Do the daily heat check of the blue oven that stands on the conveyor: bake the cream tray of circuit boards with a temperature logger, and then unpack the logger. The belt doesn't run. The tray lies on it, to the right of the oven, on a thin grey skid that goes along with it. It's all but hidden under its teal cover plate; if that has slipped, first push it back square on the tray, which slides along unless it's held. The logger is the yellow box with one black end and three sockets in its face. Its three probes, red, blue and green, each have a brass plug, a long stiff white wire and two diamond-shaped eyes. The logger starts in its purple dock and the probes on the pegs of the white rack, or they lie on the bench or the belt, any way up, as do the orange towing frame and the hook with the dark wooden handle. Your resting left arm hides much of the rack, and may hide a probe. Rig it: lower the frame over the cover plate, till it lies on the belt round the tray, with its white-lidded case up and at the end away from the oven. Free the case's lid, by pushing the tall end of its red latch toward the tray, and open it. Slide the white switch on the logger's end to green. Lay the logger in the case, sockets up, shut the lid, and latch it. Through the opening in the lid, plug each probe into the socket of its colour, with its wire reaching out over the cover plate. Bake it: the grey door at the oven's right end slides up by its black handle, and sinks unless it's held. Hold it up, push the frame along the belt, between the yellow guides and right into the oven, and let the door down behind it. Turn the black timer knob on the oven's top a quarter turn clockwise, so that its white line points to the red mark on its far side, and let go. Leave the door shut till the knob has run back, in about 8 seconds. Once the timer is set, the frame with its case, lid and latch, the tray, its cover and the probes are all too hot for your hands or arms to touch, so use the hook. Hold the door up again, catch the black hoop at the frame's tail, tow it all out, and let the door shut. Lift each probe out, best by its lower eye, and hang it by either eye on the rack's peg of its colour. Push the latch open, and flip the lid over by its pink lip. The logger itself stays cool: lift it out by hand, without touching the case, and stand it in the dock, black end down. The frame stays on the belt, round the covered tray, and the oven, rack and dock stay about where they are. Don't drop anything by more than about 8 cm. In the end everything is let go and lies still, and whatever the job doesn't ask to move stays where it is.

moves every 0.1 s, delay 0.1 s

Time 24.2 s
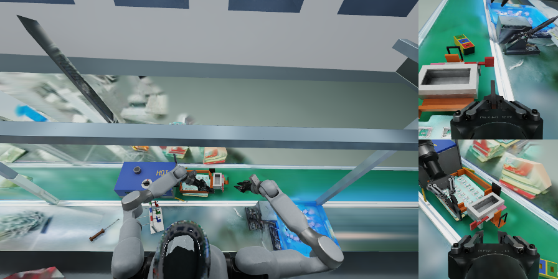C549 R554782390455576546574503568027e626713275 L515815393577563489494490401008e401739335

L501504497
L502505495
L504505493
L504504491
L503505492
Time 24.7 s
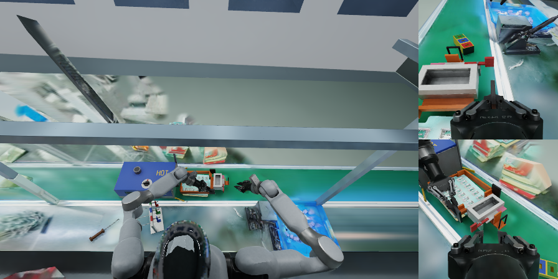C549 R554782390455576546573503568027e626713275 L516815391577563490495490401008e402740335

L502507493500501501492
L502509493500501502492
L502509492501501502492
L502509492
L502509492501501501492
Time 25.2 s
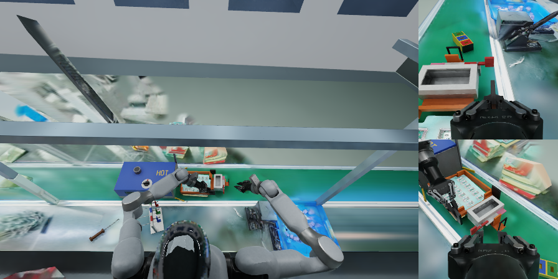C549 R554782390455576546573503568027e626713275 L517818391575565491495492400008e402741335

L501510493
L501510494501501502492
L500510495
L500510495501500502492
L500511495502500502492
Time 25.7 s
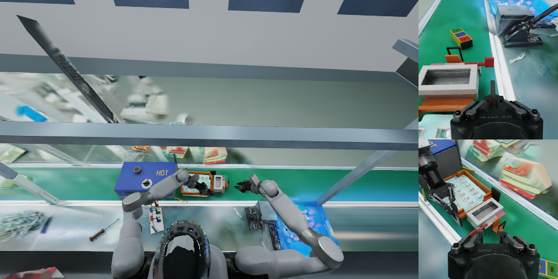C549 R554782390455576546573503568027e626713275 L517821390574567493495495400008e401741334

L500512494502501502492
L500513494502501502492
L500513495502500502492
L499510495
L498511495501500502492
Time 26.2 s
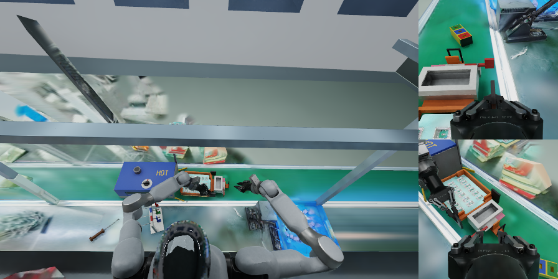C549 R554782390455576546573503568027e626713275 L518824390573569496495500400008e401742334

L498514495501501503492
L498514495501501503492
L498512496
L499509498501500502492
L499508497
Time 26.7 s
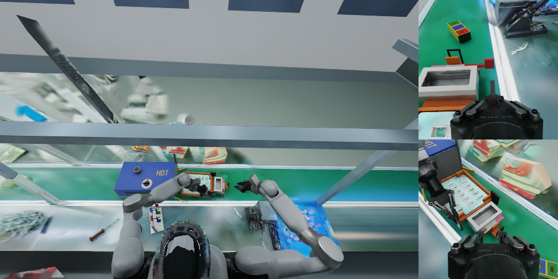C549 R554782390455576546573503568027e626713275 L517828389571571497494502400008e402743333

L499505496e500505496
L499503497e500505497
L500502498
L500502498
L500502498
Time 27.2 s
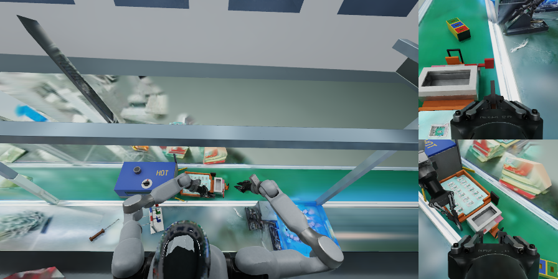C549 R554782390455576546573503568027e626713275 L517829389570571497494502400008e402744333

L500502498
L500502498
L500502498
L500502498
L500502498
L500502498
L500501499
L500501499
hold
L500504499
L500507499
L499508499
L499506499
L499507499
L499510499
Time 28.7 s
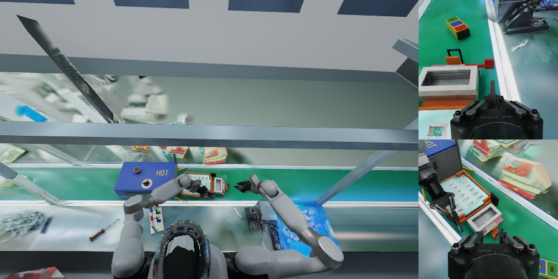C549 R554782390455576546573503568027e626713275 L517830389570571497494502400008e403745332

L498510499
L497508498
L497507497
L497507497
L497507497
L497507497
L497507497
L497507498
L497507498
L497507497
L497507497
L497507497
L497507497
L498505499499500499492
L499503500499500498492
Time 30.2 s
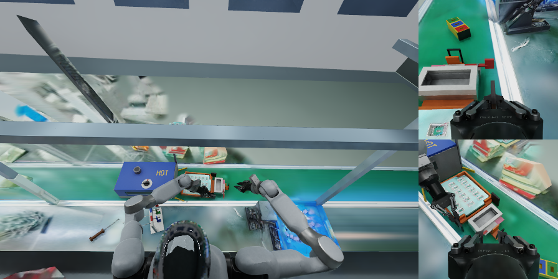C549 R554782390455576546573503568027e626713275 L518831389571570498494503400008e403745332

L498503500499499498492
L498503500499499497492
L498502500
L498501501
L498501501
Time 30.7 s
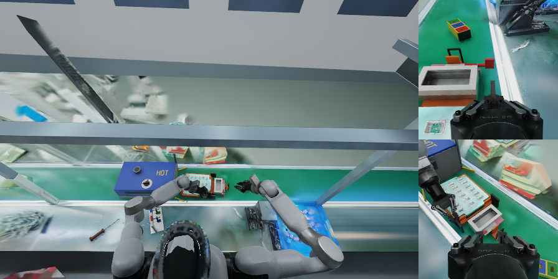C549 R554782390455576546573503568027e626713275 L518832389574567497495502400008e403747331

L498501501
L498501501
L498501501
L498501501
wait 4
R495512498502493501472 L499500501500500500524
R490523497504486502472 L499500501500500500524
R487544493501483499483 L487489500500500500520
R485555494499482496500 L476478500500500500506
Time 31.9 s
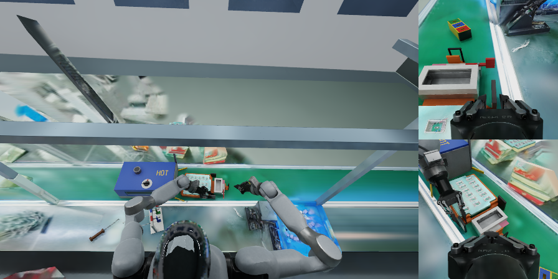C549 R551790389447574541561499580000e625717279 L516831389574567497494501400030e400745331

R483556494495485494500 L468465503498498498500
R487552497494490491500 L471457501495498495500
R489541499494493492500 L468450502494497493500
R491534498494495493500 L466446503493495492500
R495522501496498495500 L465445503494496493500
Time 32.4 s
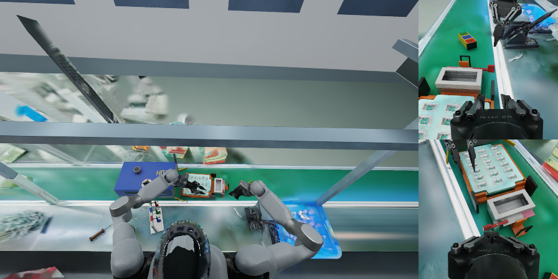C549 R545813386451584524545500589000e619727290 L501811391579561496499493400031e387739327

R496513500497499497500 L467445502495497494500
R499506500 L467444503495497495500e478488486
R500501501 L466445503496498496500e480489487
L468447503497498496500
L468449503497498496500
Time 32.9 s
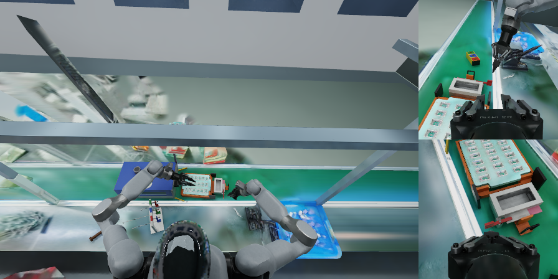C549 R544818386454586521543502590000e617729295 L481780394585552495504483402031e374731321

L473457502497498497500
Re501493504 L478466503498499498500
Re501493504 L487478500
L491487501
L496495500
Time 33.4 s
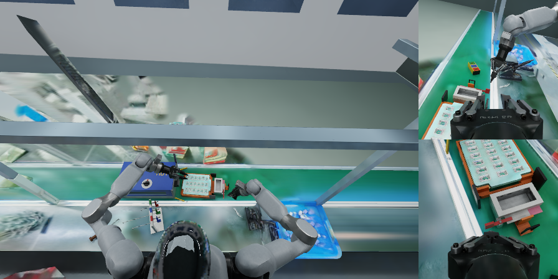C549 R543818386454586520543502590000e617727296 L472765395587549495505480402031e368725319

L499498499e497494499
Le497494499
L499502499
L500502498
L500502499
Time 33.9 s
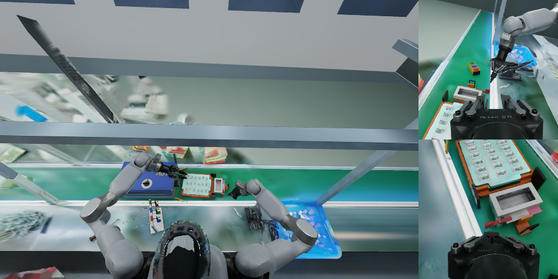C549 R544818386454586520543502590000e617727296 L471764395587549495505480402031e368723319

L500502499
L500502499
L501501498
L501501498
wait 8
R496511500
R493521501
R492522498
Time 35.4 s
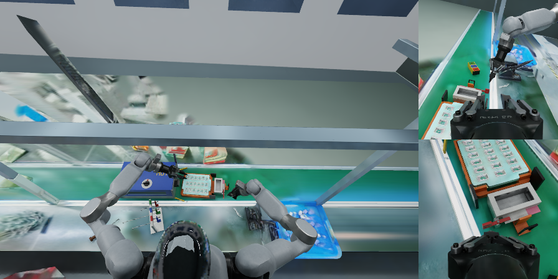C549 R543820387454586521544501590000e616728296 L471764395587549494505480402031e368723319

R495516498
R494509499
R492506498
R487503499
R484502500e496500509
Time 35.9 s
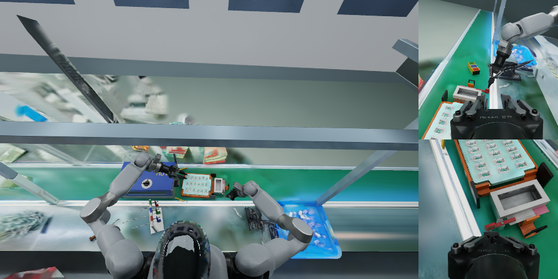C549 R540826387454586521544502590000e614731298 L471764395587549494505480402031e368723319

R482501501e495499510
R484499503
R486499505
R489499505
R501494502
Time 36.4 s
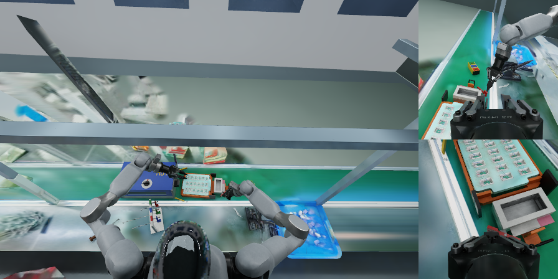C549 R534826389454586520544502590000e612731302 L471764395587549494505480402031e368723319

R511489499
R518485498
R518484499
R514486506501501502500
R511489512501503502500e504490501
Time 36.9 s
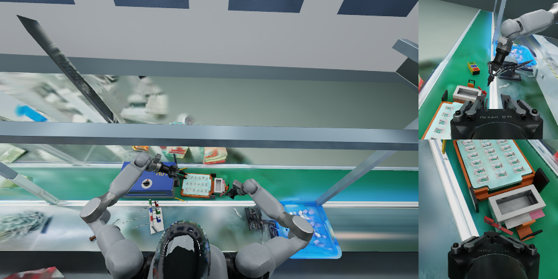C549 R540821389454586521544502590000e614728300 L471764395587549494505480402031e368723319

R509493524501506502500e498495508
R509496534501508502500
R505498543501508503500
R504498551501507502500
R502499549501503501500
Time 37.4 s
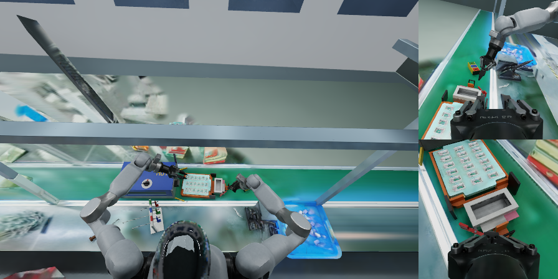C549 R545818407453584528554503584000e611728306 L471764395587549494505480402031e368723319

R501500545
R502504534
R502506525
R501513514
R500518508
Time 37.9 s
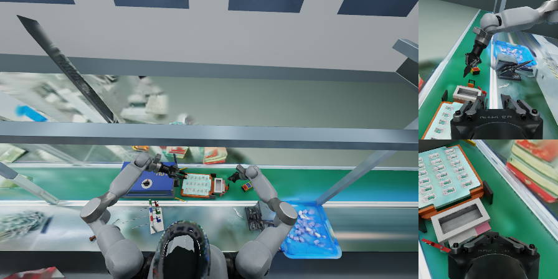C549 R546820422453583529555502584000e602730318 L471764395587549494505480402031e368723319

R499519501
R499518498
R499510498
R499504498
R498501499
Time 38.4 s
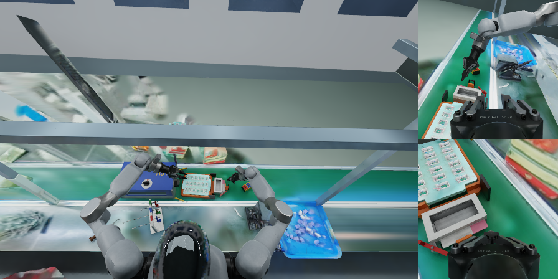C549 R546826423453583529555502584000e598733320 L471764395587549494505480402031e368723319

R498501499
R498501499
R498501499
R498501499
R499501499
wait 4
R499509500
R498518500
R498518499
R500513499
R499506501
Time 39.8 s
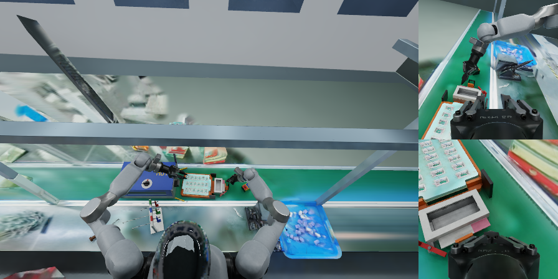C549 R545832423452583529555502584000e595735321 L471764395587549494505480402031e368723319

R497504501
R492502500
R490501500
R490499499
R492497500
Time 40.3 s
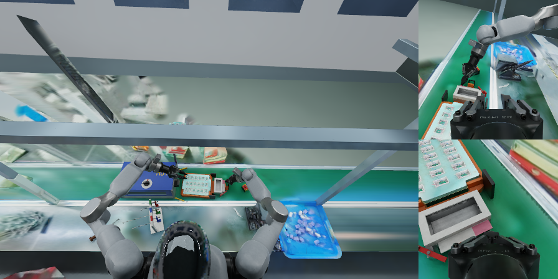C549 R542833423453584529555502583000e595736321 L471764395587549494505480402031e368723319

R493493499
R494488499
R493480500
R492473500
R487468500
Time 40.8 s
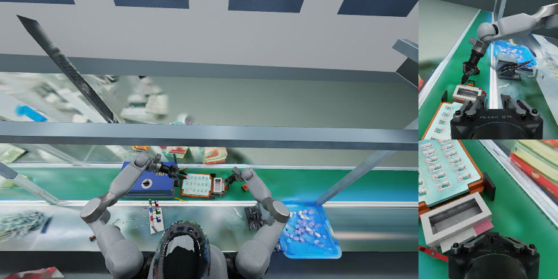C549 R541829423454584529555502583000e596734321 L471764395587549494505480402031e368723319

R483467500
R477468500
R474470501
R469476501
R465480501
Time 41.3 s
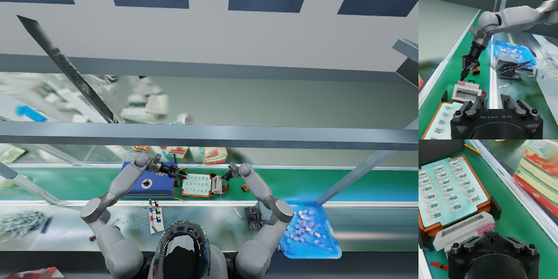C549 R531814423453584529555502583000e598731322 L471764395587549494505480402031e368723319

R466488500
R471493501
R485494500
R494492498e503490503
R508490499e510484500
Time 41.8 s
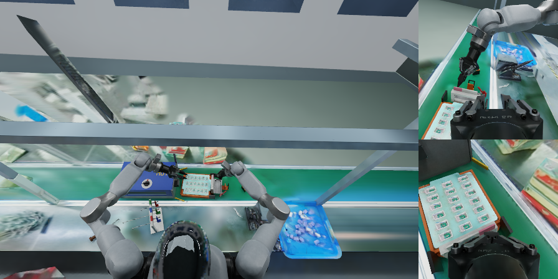C549 R519810422452583528555503583000e596730324 L471764395587549494505480402031e368723319

R518489499
R518491499
R513492498
R506495499
R502497500e503493501
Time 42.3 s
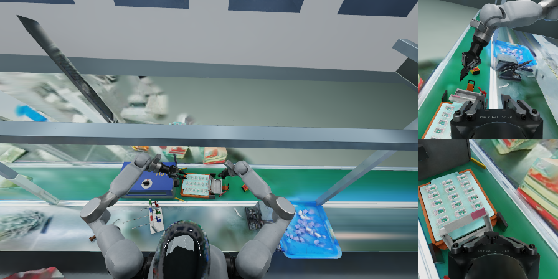C549 R526807422453583529555502583000e599726323 L471764395587549494505480402031e368723319

Re501494501
R502499501
R502499501
hold
hold
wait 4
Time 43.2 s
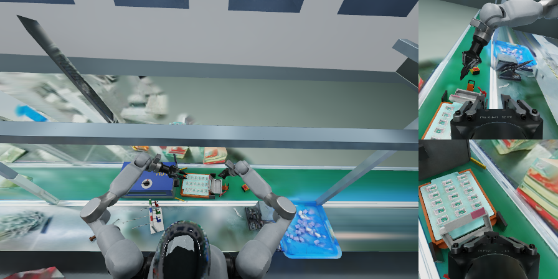C549 R526806421453583529555502584000e601725321 L471764395587549494505480402031e368723319

hold
R509499499501509502540
R518498498502517504540
R527500492501523505540
R529498491502526506526e526506464
R530499490501528506514e523502467
R531501490500528505506
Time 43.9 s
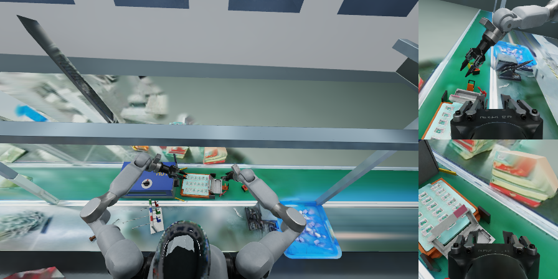C549 R538805421462578549583505556050e609729309 L471764395587549494505480402031e368723319

R529503490498528504500
R528503491497528504500
R527504492497528504500e505502488
R529505493497528504500e504499493
R530506493496528502500
